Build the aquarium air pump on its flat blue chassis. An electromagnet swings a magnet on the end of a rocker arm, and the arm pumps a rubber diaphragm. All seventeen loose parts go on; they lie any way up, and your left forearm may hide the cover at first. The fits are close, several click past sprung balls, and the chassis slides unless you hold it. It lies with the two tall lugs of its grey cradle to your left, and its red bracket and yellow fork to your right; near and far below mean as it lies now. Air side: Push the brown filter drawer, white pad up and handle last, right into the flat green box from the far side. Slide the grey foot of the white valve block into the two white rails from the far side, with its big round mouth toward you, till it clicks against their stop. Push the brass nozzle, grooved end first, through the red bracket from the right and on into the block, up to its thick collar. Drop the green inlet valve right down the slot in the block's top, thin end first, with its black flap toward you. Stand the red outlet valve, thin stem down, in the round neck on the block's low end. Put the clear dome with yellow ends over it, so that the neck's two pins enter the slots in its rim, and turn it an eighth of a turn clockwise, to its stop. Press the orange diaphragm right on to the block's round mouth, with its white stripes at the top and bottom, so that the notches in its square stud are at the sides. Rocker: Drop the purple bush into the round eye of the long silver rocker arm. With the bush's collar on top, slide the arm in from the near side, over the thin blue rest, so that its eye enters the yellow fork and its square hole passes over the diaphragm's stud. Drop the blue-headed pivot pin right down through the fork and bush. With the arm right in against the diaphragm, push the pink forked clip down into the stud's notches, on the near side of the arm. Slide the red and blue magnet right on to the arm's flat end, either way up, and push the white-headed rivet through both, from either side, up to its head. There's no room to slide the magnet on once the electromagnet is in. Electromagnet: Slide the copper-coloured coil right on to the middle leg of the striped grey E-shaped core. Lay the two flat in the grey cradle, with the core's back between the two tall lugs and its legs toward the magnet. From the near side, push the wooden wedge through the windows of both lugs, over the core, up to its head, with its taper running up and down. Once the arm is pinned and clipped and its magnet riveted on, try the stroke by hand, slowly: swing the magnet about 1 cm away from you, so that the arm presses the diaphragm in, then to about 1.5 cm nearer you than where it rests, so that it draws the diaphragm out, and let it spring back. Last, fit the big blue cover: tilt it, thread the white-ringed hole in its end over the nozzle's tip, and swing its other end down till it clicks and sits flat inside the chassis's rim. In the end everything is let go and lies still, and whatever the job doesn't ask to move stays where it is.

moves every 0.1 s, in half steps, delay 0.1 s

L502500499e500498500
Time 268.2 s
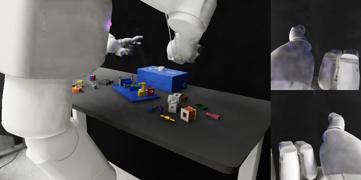C518 R564536529482490598418447480094e536500408 L508538587600498503498545589096e397495539

L506498491501506502500e502494503
L512494482504512502500e503488505
L516492474507518503500e507484507
L519492465508522504500e509478509
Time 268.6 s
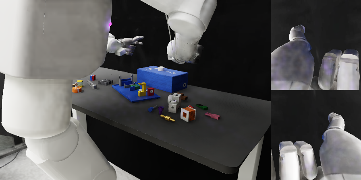C518 R564536529482490598418447480094e536500408 L510538583600499494505543590096e398493540

L518492460507526507500e510472510
L516494457510530510500e510466510
L509498454511532512500e511462512
L502502454510536515500e511456512
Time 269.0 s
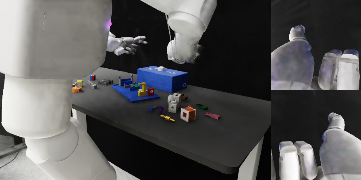C518 R564536529482490598418447480094e536500408 L513538575597507475520538590096e399487542

L492506457510536518500e510452510
L478510462509536520500e507448510
L465514471509536523500e506446508
L450516481510534528500e502442506
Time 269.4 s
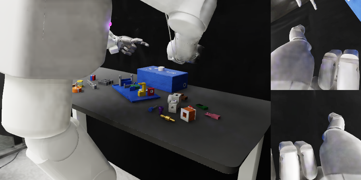C518 R564536529482490598418447480094e536500408 L509541565584523450539537584096e401476544

L434518490509532530500e501438504
L417516504506528533500e497436502
L405510515505524535500e494436499
L392506524504518537500e490434497
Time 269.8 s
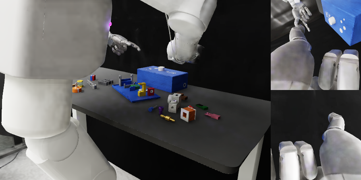C518 R564536529482490598418447480094e536500408 L492546564561545435548544576096e401463545

L381498532502514538500e488436494
L373488538500510539500e486436490
L367480540498504538500e484438487
L364472539496500537500e480442485
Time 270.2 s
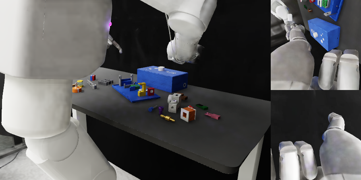C518 R564536529482490598418447480094e536500408 L464545571538560430539558571096e398449543

L362464536495496535500e479444483
L363456531494492533500e476446480
L368450524495490531500e475448478
L373450518494486529500e475454478
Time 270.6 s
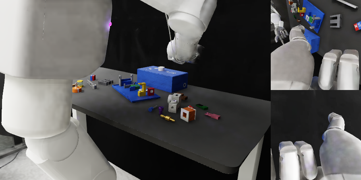C518 R564536529482490598418447480094e536500408 L433538579524566429519569570096e393437539

L382450510493484525500e477460477
L390452504492484520500e478464479
L406454498493484517500e479470481
L419458493493486515500e482474481
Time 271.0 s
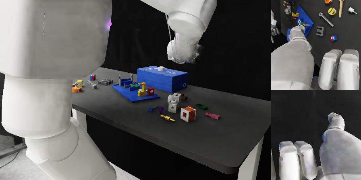C518 R564536529482490598418447480094e536500408 L407527580520566427497575566096e388429535

L432466494494488512500e484480484
L448474492494488509500e486486488
L463480492496492505500e490488490
L480488497498496501500e494494495
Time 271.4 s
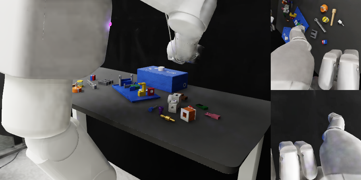C518 R564536529482490598418447480094e536500408 L393520579521564426485577562096e385424532

L494496499e499498498
hold
hold
hold
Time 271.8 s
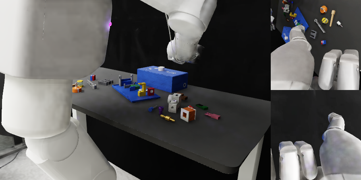C518 R564536529482490598418447480094e536500408 L391519579522564426484577562096e384424531

hold
R497500502e501498502
R489496508500494500500e503494505
R476492514499486498500e506488508
R462490519496482498500e508480511
R453486523496476498500e511474516
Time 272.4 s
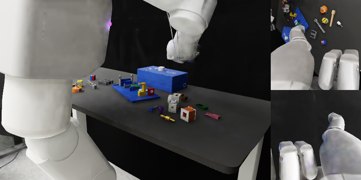C518 R560535532475491596419447474094e537498409 L392519579522564426484577562096e384424531

R447486522495472496500e513468518
R443490520492470496500e514460520
R442492514489466495500e515454521
R443492506487464492500e514448520
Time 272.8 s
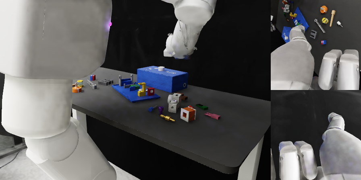C518 R548534536454497589425447460094e540490413 L392519579522564426484577562096e384424531

R448498495484464492500e513442518
R456502482480464492500e511438516
R467504470476466490500e508432511
R482508457473468490500e507430510
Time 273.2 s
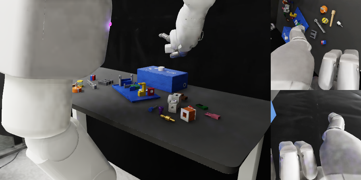C518 R537535533431513572435444448094e542477417 L392519579522564426484577562096e384424531

R496508446471470491500e502428506
R511506436469474490500e500424503
R526502423466480490500e497422495
R539496414466484490500e493424490
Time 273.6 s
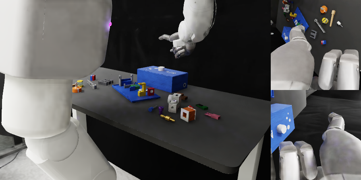C518 R537537519420533550443436449094e543461418 L392519579522564426484577562096e384424531

R548488408467488491500e488426486
R553482402467492491500e486428483
R557474397468496493500e482432478
R557468397469500495500e481436477
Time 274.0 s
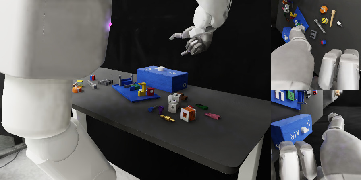C518 R549534494419550530442427465094e540444414 L392519579522564426484577562096e384424531

R552464397471502496500e478442476
R549460399474506498500e479446473
R543458404477508499500e478452472
R534458413480508499500e479458473
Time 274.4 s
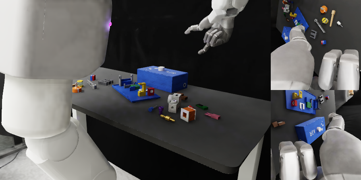C518 R559528474420556523440422481094e536433409 L392519579522564426484577562096e384424531

R528462424484508502500e481466477
R520468435487508502500e483474480
R515474448491506501500e486478483
R509480464494504502500e489486488
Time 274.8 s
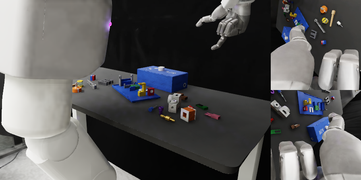C518 R564520456421558521440420495094e532426404 L392519579522564426484577562096e384424531

R505488479e494492492
R501496492e498496497
R499498498
hold
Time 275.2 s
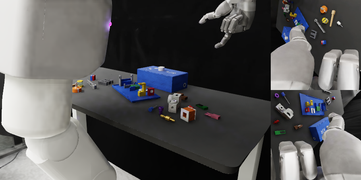C518 R565518454421558520441420496094e530424403 L392519579522564426484577562096e384424531

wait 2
R498510477485506503500e493492522
R498524423457516505500e478478567
R501516390441524503500e466474595
R505498416453520499500e471482577
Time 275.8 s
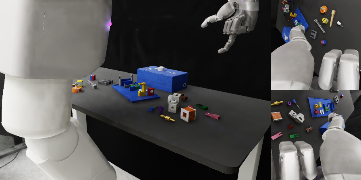C518 R565521442421559515444420519094e528422410 L392519579522564426484577562096e384424531

R503496469480508499500e487496534
R499500496
hold
hold
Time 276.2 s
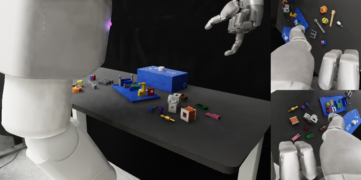C518 R565521435422561511445424534094e525420419 L392519579522564426484577562096e384424531

hold
R502502499e500500497
R503506498499496498500e502502499
R507512495497492495500e504504502
R510518498497488492500e505508504
R513526498496484491500e508510504
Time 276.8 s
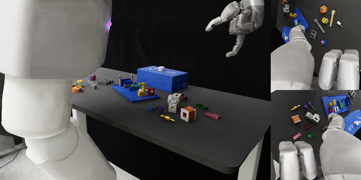C518 R566522434423564507442426533094e525421419 L392519579522564426484577562096e384424531

R517530496492480489500e511514505
R519534496494476487500e511516505
R524536500495474486500e512518506
R528538502494470485500e515520507
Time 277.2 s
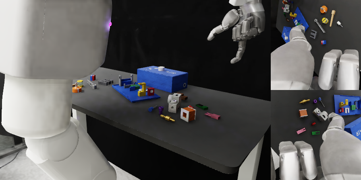C518 R570529434430571491430433525094e527424420 L392519579522564426484577562096e384424531

R529542506496466483500e515522507
R532544514497462482500e515524507
R534544520499458481500e515526507
R533544526503456483500e515526507
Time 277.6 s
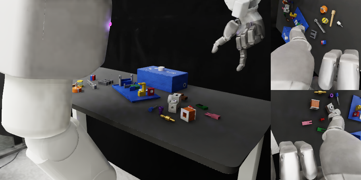C518 R577538436446579470417445505094e531429422 L392519579522564426484577562096e384424531

R530544533504454485500e515528507
R527544542506450484500e515530507
R523544550508448484500e513530505
R517542556510446486500e515532504
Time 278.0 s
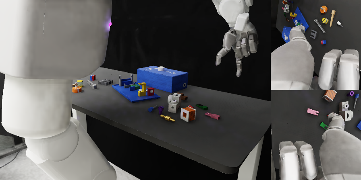C518 R584548444471586457415457471094e534435424 L392519579522564426484577562096e384424531

R511542561511444488500e515534504
R502540565513444491500e513534505
R494538568514442492500e512534504
R487536568515442494500e513536501
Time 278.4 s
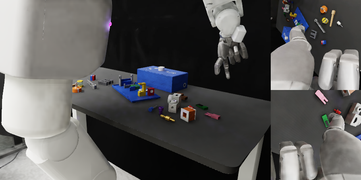C518 R586556459498591459433468433094e537442425 L392519579522564426484577562096e384424531

R478536567515444497500e513536501
R469534563515444497500e510534500
R463530558513444498500e509532499
R459526553514444500500e509532499
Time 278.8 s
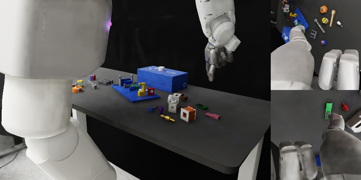C518 R580564474518595473469479407094e539449425 L392519579522564426484577562096e384424531

R455526547514446500500e508532497
R452524539513448501500e508530497
R451522532511450502500e506530498
R453520523508452501500e505528497
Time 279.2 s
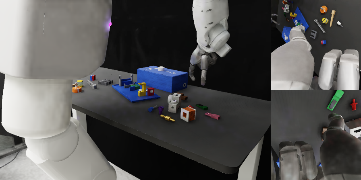C518 R570569484525597492511489401094e540456425 L392519579522564426484577562096e384424531

R454518518508456501500e504526495
R456516511507460503500e504524495
R460514506507462503500e504522495
R465514503507464503500e502520496
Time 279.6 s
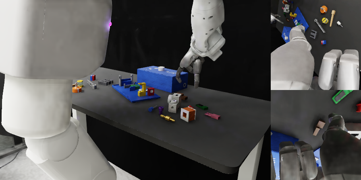C518 R560573487524597507543495410094e541461424 L392519579522564426484577562096e384424531

R470512499504470502500e502518496
R473510497503474500500e502514496
R478508496503478500500e502512496
R485508496501484502500e500510497
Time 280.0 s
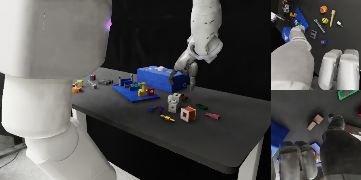C518 R553575487521597515563499422094e542465423 L392519579522564426484577562096e384424531

R490506497501488502500e500508497
R494502499502494499500e500504497
Re500500497
hold
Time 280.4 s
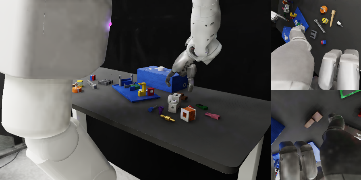C518 R551576487519597517568499427094e542466423 L392519579522564426484577562096e384424531

hold
hold
hold
R503512500500500500474
R504524502501500502474
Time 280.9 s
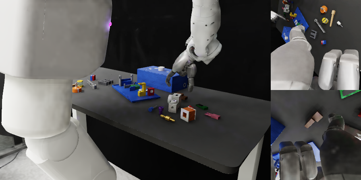C518 R551577487520597517568499427085e542467423 L392519579522564426484577562096e384424531

R501528502500500503493
R500520500
R500520500
R502526503
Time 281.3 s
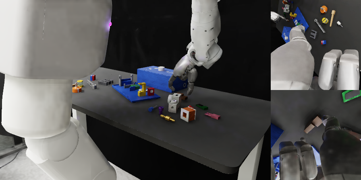C518 R552581487519597517568500427067e541471425 L392519579522564426484577562096e384424531

R500520503
R500516503
R502518503
R498516501500500500494
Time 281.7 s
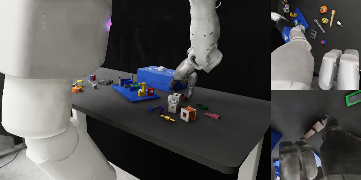C518 R553586488519597517568500427067e540476427 L392519579522564426484577562096e384424531

R498512501500500500494
R500506500
R498504501
R500502500500500500460
